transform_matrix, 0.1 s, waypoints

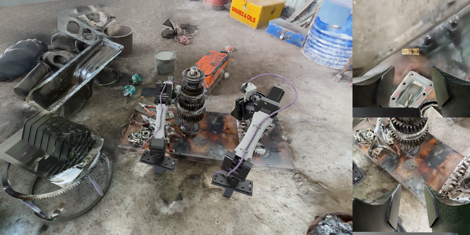R 182 -137 446, 58 68 -46, 76 -65 0, 41. L 546 299 54, 43 -21 -88, -39 -92 3, 66. Camera -552 -68 1095, 67 21 -72, 31 -95 1
right matrix: 0.295 0.760 0.579 0.182 0.348 -0.650 0.675 -0.137 0.890 0.003 -0.457 0.446; gripper: 0.041
left matrix: 0.812 -0.392 0.432 0.546 -0.333 -0.920 -0.209 0.299 0.479 0.026 -0.878 0.054; gripper: 0.066

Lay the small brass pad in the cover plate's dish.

right matrix: 0.295 0.761 0.578 0.182 0.348 -0.648 0.677 -0.136 0.890 0.001 -0.456 0.446; gripper: 0.042
left matrix: 0.771 -0.422 0.478 0.564 -0.348 -0.906 -0.240 0.292 0.534 0.019 -0.845 0.061
